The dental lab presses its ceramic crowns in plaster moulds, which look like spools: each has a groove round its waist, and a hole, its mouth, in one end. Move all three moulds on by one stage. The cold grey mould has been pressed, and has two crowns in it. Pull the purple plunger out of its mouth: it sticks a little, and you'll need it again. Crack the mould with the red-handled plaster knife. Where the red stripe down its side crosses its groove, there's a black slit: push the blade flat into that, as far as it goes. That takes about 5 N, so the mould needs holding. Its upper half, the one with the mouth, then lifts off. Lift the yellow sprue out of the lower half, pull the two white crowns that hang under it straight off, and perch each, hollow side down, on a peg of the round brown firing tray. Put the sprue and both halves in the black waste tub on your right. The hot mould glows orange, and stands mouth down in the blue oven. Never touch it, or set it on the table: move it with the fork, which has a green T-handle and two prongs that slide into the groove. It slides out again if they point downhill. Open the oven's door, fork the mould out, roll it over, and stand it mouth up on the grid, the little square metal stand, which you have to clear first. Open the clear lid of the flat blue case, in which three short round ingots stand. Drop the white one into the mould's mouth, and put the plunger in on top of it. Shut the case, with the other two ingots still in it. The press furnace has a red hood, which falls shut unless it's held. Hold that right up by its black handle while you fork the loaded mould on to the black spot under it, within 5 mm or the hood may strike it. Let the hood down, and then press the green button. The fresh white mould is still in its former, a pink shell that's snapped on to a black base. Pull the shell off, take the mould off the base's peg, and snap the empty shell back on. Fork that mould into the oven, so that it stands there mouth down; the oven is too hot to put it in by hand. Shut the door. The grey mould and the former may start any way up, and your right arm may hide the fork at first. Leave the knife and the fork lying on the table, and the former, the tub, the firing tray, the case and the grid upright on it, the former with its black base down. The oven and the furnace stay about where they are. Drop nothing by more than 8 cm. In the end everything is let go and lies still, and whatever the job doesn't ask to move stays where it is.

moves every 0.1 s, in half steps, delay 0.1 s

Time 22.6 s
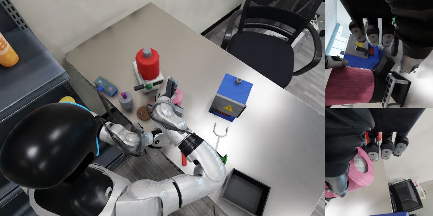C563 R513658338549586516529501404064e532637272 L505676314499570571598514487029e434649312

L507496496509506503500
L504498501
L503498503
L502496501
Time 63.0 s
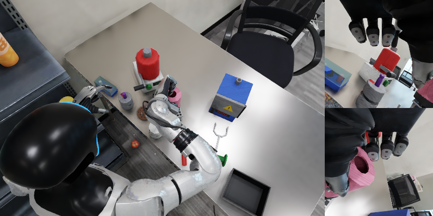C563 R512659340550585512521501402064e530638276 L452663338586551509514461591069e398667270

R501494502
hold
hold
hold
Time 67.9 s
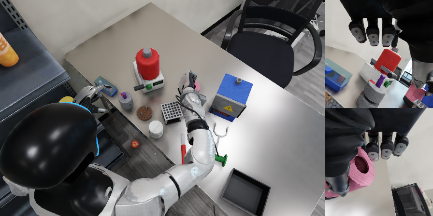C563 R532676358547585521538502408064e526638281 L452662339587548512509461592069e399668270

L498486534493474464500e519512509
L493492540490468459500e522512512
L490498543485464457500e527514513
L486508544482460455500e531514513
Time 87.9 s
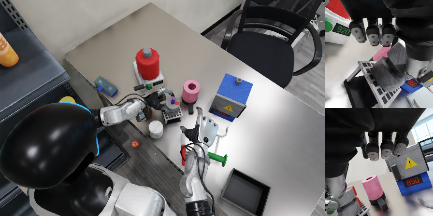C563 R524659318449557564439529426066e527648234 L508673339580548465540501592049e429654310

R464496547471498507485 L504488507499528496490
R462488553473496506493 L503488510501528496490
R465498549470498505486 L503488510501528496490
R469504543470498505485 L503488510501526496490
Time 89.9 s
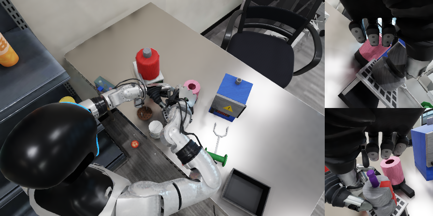C563 R509659338440570539443497418030e530643269 L510674341561547436573499569048e435648312

R502490506
R501490504
R499494502
hold
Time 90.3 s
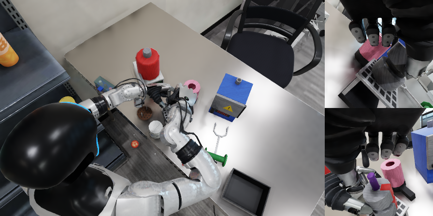C563 R509658338441570540443499418030e530643269 L510674341561547436573500569048e435648312

hold
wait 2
R506508500499498502500
R511514503499494504500
R514518504500494506500
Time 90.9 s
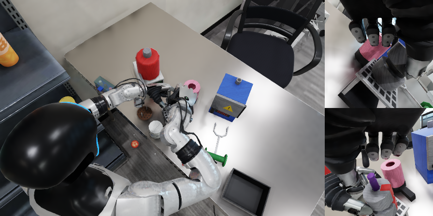C563 R510659339440570540444499417030e530644269 L510674341561546436573500569048e435648312

R509516503500496506500
R504514501
R500514500
R499516498
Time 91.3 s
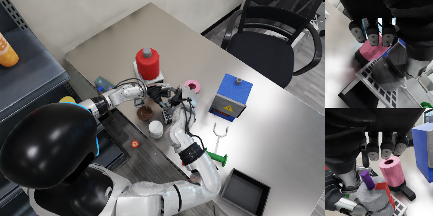C563 R511661339438568539445498416030e530645267 L510674341561546436573500569048e435648312

R502518499
R501518498
R502512499
R501508498
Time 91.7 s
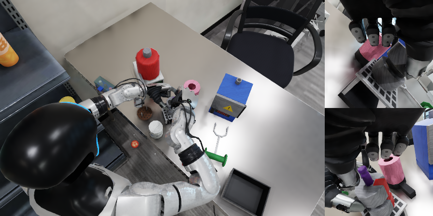C563 R511663339438568539445498416030e530646266 L510674341561546436573500569048e435648312

R501506498
R501506498
R499504498
R499504498
R499504498
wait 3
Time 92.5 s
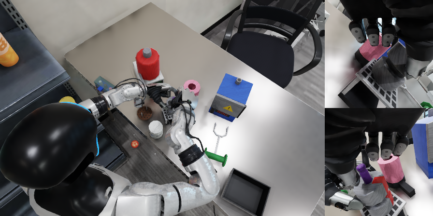C563 R511664339438568539445497417030e530647266 L510674341561546436573500569048e435648312

R500500500500500500471
R500500500500500500471
R502500499500500500492
R502500499500500500492
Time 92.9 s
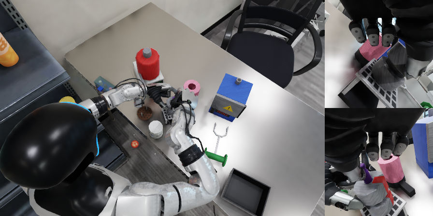C563 R511664339438568539445497416011e530647266 L510674341561546436573500569048e435648312

R500500500500500500492
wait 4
L496510499499498504490
L493520498498498507490
R501496502502492499492 L493518498498500507490
R501492504504482499492 L493518498500500506490
R502490506506486498492 L493518498
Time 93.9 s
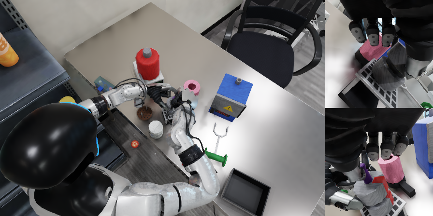C563 R511664339437568536449498414011e530647265 L510674341561546436572500569048e435648312

R502488506506498498492 L493516498
R502486508506518500492 L493516498
R502484508506532500492 L493516498
R503482510508536498492 L493516498
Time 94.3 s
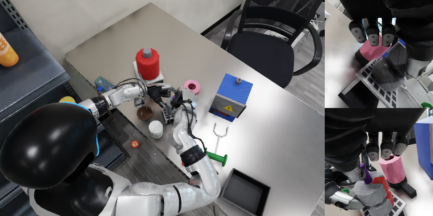C563 R511664339438568540444497417011e529647266 L510674341561547436572500569048e435648313

R503480510508534498492 L493516498
R502476508507510496492 L493516498
R502470506507488496492 L493518498
R501464504507470496492 L493518498
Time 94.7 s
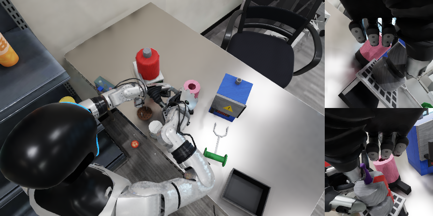C563 R511663339443569544436496423011e528647269 L510674340561546436573500569048e435648312

R499460504508464500492 L492518500497498505490
R498454507508462500492 L490518503498498507490
R496452507508460500492 L490518503498498507490
R494450508510462499492 L488522508499496509490
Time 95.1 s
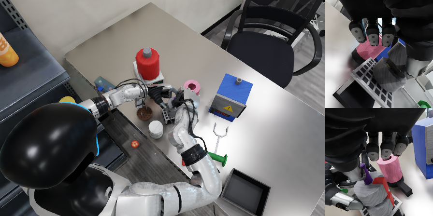C563 R512662338435570530452493413011e531644265 L511672339560546434574499567048e436648312

R492450509511464501492 L488524508499496509490
R492454509513476500492 L488520508498494507490
R490460509513484502492 L490516507499494504490
R491462511515492502492 L490512509499494504490
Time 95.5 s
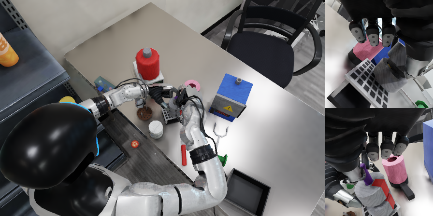C563 R513659337431569522464493407011e533642264 L511672339560546434575499567048e436648312

R493468511511494501492 L491512511499494502490
R497486503 L496500507
R499490502 L496500507
L495500506
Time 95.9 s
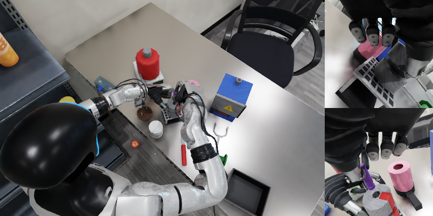C563 R512656339430568523466497406011e533641264 L510674340560546435573501568048e435648312

L495500506
L495500506
L497500505
L499500504
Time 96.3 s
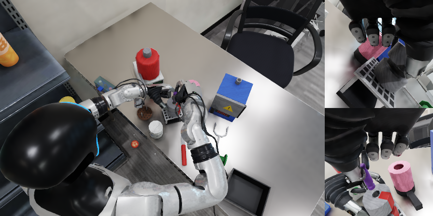C563 R512655339430568523466497406011e533641264 L510674340561546435573501569048e435648312

hold
hold
hold
hold
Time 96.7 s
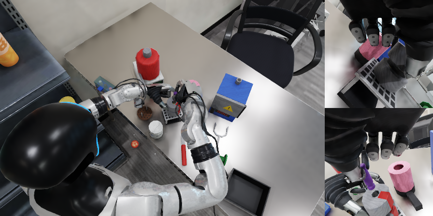C563 R512655339430568523466497406011e533641263 L510674340561546435573500569048e435648312

R499492496
R500484494
R498492465501504498492
R496502439
R494522425501506498492
R493526429503506497492
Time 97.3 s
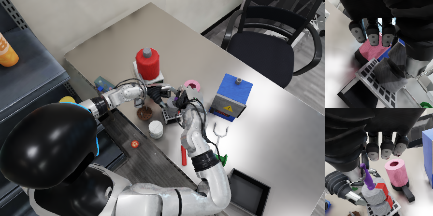C563 R512657330432569524464496407011e534642257 L510674340561546435573500569048e435648312

R494528441503506497492
R499538454505504496492
R499552463505504496492
R496562466
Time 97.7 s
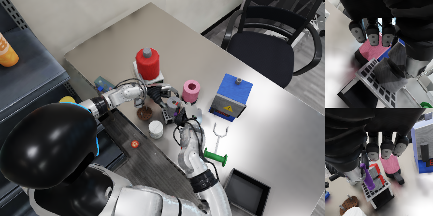C563 R512664320433569527460497409011e533644246 L510674340561546435573500569048e435648312

R494566466503502497492
R492566467
R496564468
R494548475499500498492
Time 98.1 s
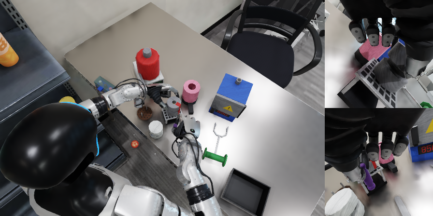C563 R512675315435570529458499409011e530647239 L510674340561546435573500569048e435648312

R494540479
R492538481e495500489
R494538481
R495534483496500499492
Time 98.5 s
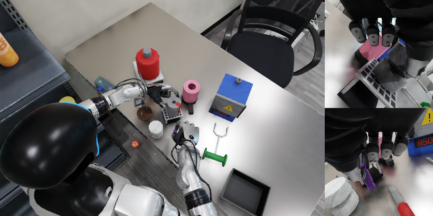C563 R512680313436570530458501409011e529647236 L510674340561546435573500569048e435648312

R493530483
R493528483
R493524485
R492522488
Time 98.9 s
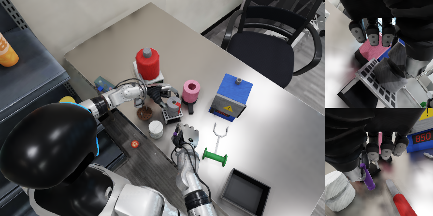C563 R513683312436571530458500409011e528647235 L510674340561546435573500569048e435648312

R493524490
R493524490
R493518490
R491512490
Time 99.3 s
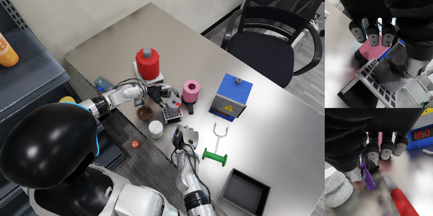C563 R513685312436571530457500409011e528648235 L510674340561546435573500569048e435648312

R491508492
R491508492
R491508492
R493508492
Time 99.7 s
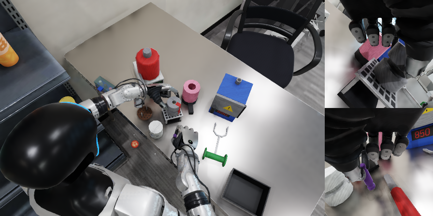C563 R512685311436571530458500409011e528648235 L510674340561546435573500569048e435648312

R494504495
R495502497
R498500499
hold
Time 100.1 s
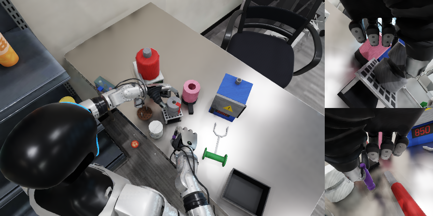C563 R511686311436571529458499409011e528648235 L510674340561546435573500569048e435648312

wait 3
R500504500
R500512500
R500518500
R500520500
R501512502
